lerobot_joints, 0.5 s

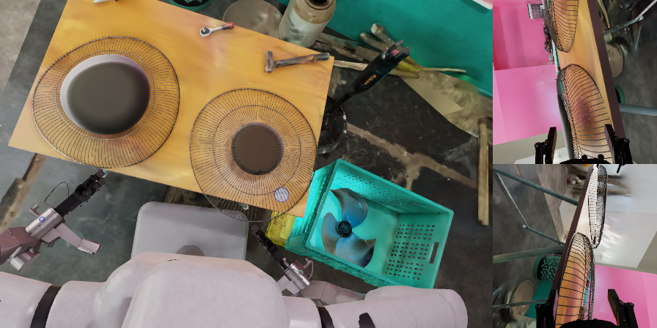R joints 15 71 -112 -100 -48 30 -59, 146 -174 56, 66 71 -25, 14 21 97, 69. L joints -24 75 113 -92 31 14 67, 243 288 63, 79 -56 -24, -19 15 -97, 67. Camera 154 26 1039, 19 -15 -97, 11 -98 17
{"right_j1.pos": 14.7, "right_j2.pos": 70.6, "right_j3.pos": -112.3, "right_j4.pos": -100.1, "right_j5.pos": -48.2, "right_j6.pos": 30.1, "right_j7.pos": -58.5, "right_grip.pos": 98, "left_j1.pos": -24.4, "left_j2.pos": 75.4, "left_j3.pos": 112.6, "left_j4.pos": -92.2, "left_j5.pos": 31.0, "left_j6.pos": 14.4, "left_j7.pos": 66.6, "left_grip.pos": 95}

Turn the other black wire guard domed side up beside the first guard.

{"right_j1.pos": 18.4, "right_j2.pos": 72.4, "right_j3.pos": -111.2, "right_j4.pos": -102.6, "right_j5.pos": -48.7, "right_j6.pos": 27.3, "right_j7.pos": -54.5, "right_grip.pos": 96, "left_j1.pos": -24.4, "left_j2.pos": 75.4, "left_j3.pos": 112.6, "left_j4.pos": -92.2, "left_j5.pos": 31.0, "left_j6.pos": 14.4, "left_j7.pos": 66.6, "left_grip.pos": 95}
